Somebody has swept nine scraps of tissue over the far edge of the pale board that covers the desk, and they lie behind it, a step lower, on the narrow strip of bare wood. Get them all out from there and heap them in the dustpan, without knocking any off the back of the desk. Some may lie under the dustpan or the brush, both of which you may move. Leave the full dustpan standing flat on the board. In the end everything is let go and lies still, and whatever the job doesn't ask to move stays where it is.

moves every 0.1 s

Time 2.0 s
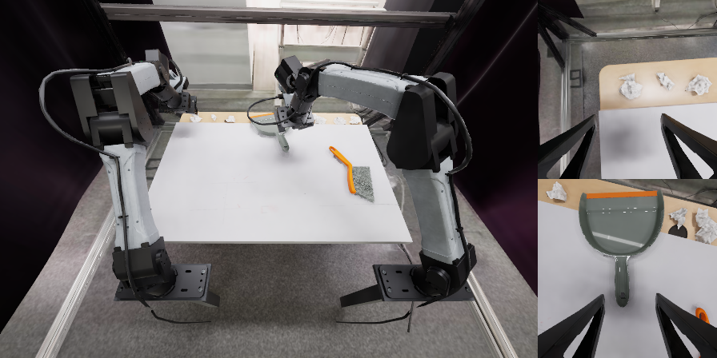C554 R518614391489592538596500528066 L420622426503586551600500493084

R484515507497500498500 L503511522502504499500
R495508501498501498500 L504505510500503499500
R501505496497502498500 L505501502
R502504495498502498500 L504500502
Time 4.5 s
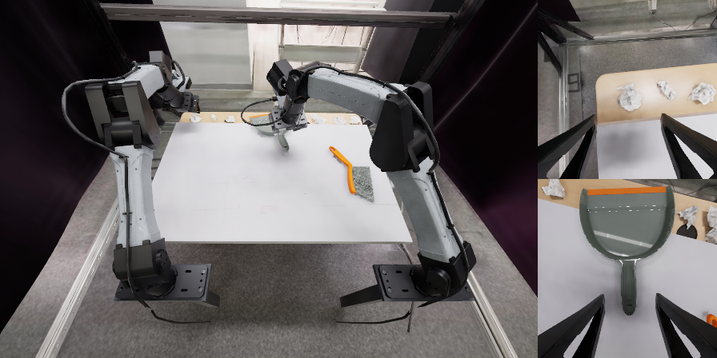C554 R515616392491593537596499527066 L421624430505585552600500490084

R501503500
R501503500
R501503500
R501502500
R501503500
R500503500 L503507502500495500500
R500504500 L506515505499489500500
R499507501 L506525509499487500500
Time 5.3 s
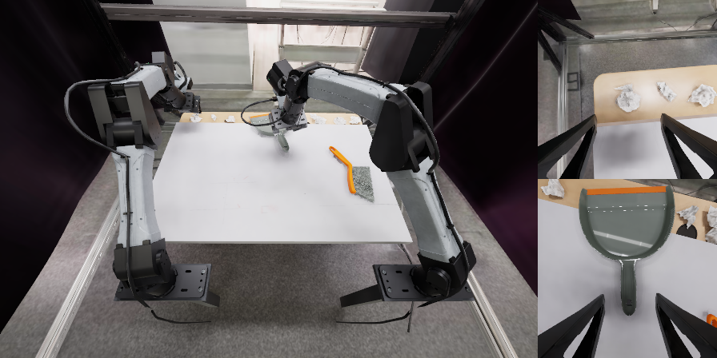C554 R515616392491593537596499527066 L423626431504586551600499493084

R498509502 L504534512499487501500
R498512503 L498531513500490501500
R497513505 L492524514502492502500
R496520508 L491514513503494502500
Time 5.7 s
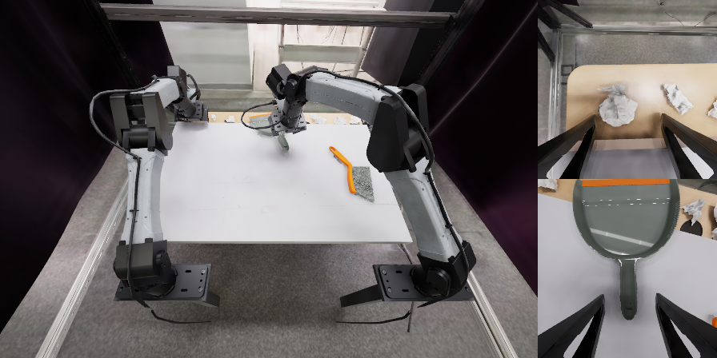C554 R515620392492593536596498527066 L426638433502588548600498499084

R495527511 L492509511503495502500
R495530512 L492512503499496501500
R497530511 L493518496496496501500
R498522510 L494524489493496500500
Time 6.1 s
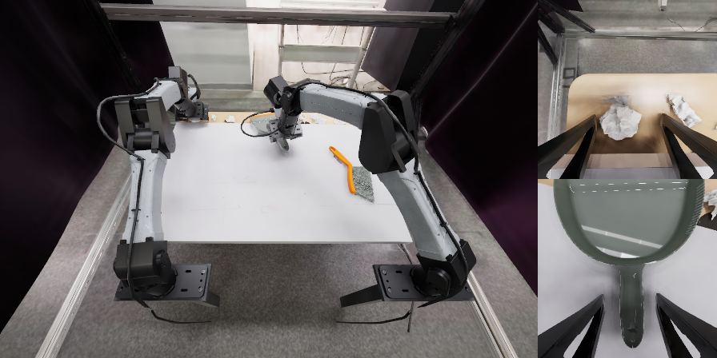C554 R513629394492593535596498527066 L425638436501586551600499500084

R498514509 L496530483490497500500
R499507507 L496539478487497500500
R500504506 L497548473484497499500
R500503504501500501460 L497548473485497499460
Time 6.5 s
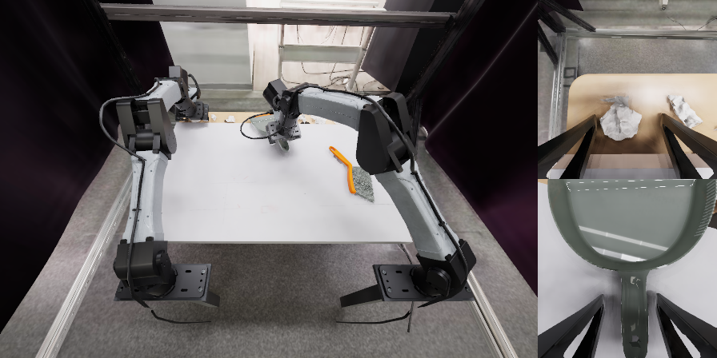C554 R513631395492593536596498527057 L425639437500586550600500500075

R501503503501500501460 L497547473485497499460
R501504502500500500460 L499547472485497498477
R501504502500500500468 L499547472485497498493
R501504502500500500469 L499547472485497498493
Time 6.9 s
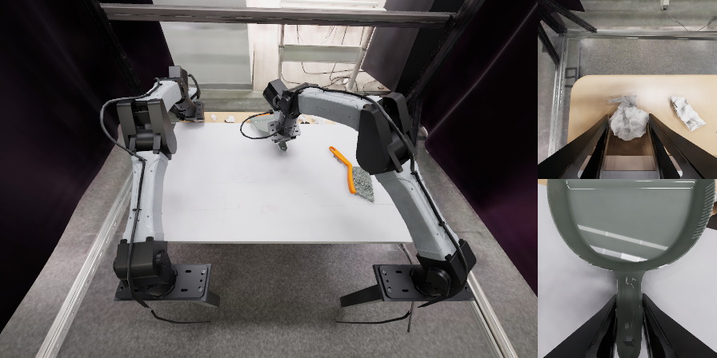C554 R512631395491593536596498527031 L424639437499586550600500501051

R502504502500500500469 L499547472485497498493
R502504502 L499547472485497498490
R502504502 L499547472485497498490
R502503502 L499547472485497498490
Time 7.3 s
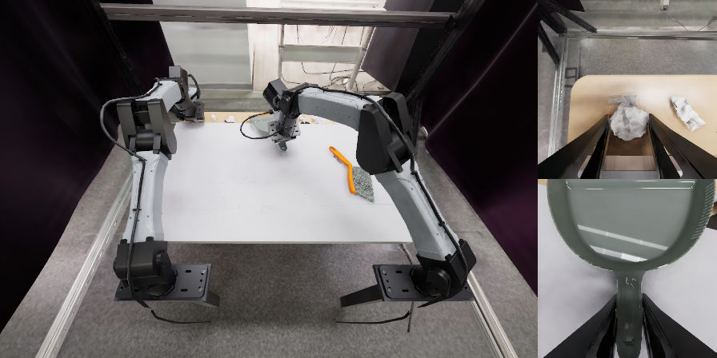C554 R512631395491593536596498527031 L424639437499586550600500501051

R502504502 L499547472485497498490
R501504502 L499547472485497498490
R501504502 L499547472485497498490
R501504502 L499547472484497498490
R501503501 L499547472485497498490
R501504502 L499547472485497498490
R501504501 L499547472485497498490
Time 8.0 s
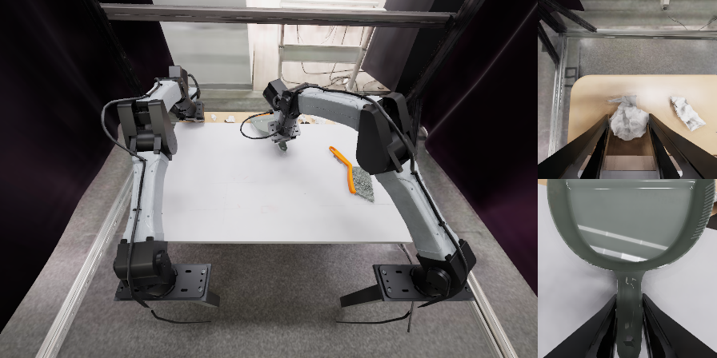C554 R512631395491593537596498527031 L424639437499587550600500501051

R501503502 L499547472485497498490
R501503501 L499547472485497498490
R501503502 L499547472485497498490
R501503502 L499547472485497498490
R501504501 L499547472485497498490
R501503502 L499547472485497498490
R501504501 L499547472485497498490
R501503502 L499547472485497498490
R501503502 L499547472485497498490
R501503502 L499547472485497498490
R501503502 L499547472485497498490
R501503501 L499547472485497498490
R501503502 L499547472485497498490
R501503501 L499547472485497498490
R501503501 L499547472485497498490
R501492500 L499521482492498499490
R501481499501500501490 L499495493499500500490
R501458495502500501490 L499477496502500500490
R500436492504500503490 L499460498504500500490
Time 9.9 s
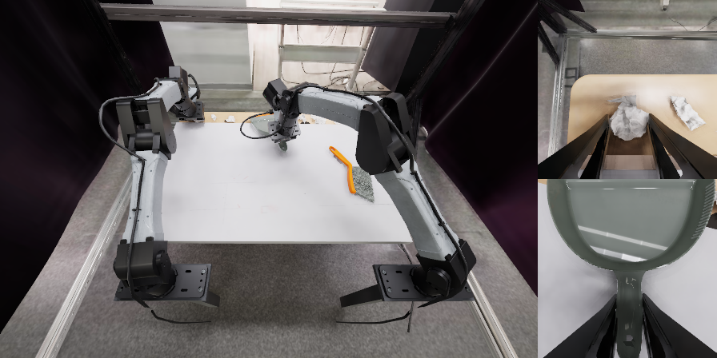C554 R513630395492593535596498527031 L425639436500586550600500500051

R504435468504504503490 L499448498506499500490
R507438449504508503490 L498436499508499501490
R508451430505510503490 L499432499509499501490
R502465429506511504490 L501434499510499501490
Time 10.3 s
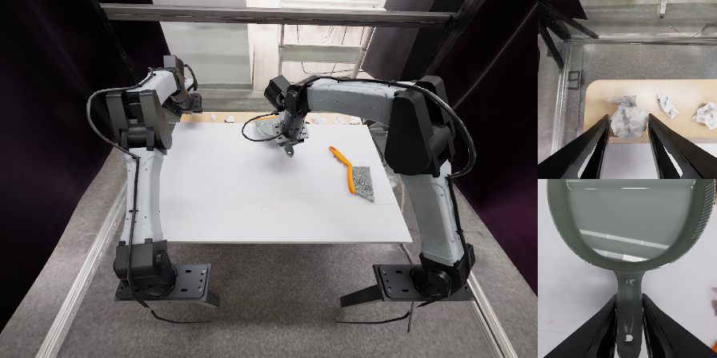C554 R517620376497594533597495522031 L425627436500584554600500500051

R503480433506512505490 L507448492507500501490
R506487439506514505490 L513460488505502501490
R506493455506514505490 L519469487504503501490
R504496468507512505490 L523472488505504501490
